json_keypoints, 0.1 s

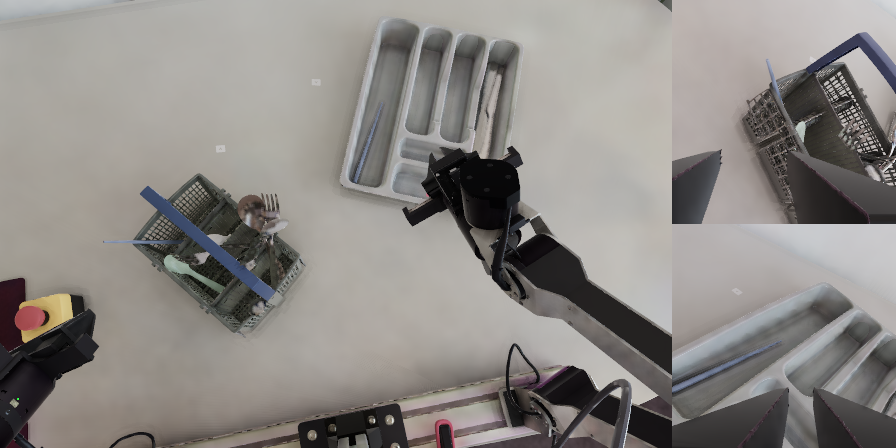R 379 -203 171, 84 2 -54, 25 -90 36, 15. L 229 308 219, 64 -18 -75, 15 -92 35, 39. Camera 147 -1 762, 26 -5 -96, -19 -98 0
{"right": {"points": [278.2, -205.6, 235.6, 374.9, -187.8, 164.7, 383.7, -218.7, 177.3]}, "left": {"points": [152.7, 329.6, 308.7, 233.7, 281.3, 228.9, 224.6, 335.5, 208.4]}}

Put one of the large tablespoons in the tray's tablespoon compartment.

{"right": {"points": [268.1, -181.3, 246.5, 362.5, -157.7, 174.1, 375.7, -186.6, 190.8]}, "left": {"points": [152.9, 329.5, 308.7, 233.9, 280.4, 229.1, 224.6, 336.1, 208.1]}}
